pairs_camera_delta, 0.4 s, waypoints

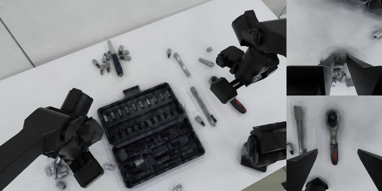R 267 -15 737, 1 45 89, 84 -49 24, 86. L -173 164 686, -1 44 90, 63 70 -34, 19. Camera 703, 0 -43 -90

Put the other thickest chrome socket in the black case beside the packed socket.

R: position x=+0 y=+0 z=+0 rotation rx=+0.0 ry=+0.1 rz=+0.0 | L: position x=+0 y=-4 z=-9 rotation rx=+0.1 ry=+0.1 rz=+0.0 grip=-19
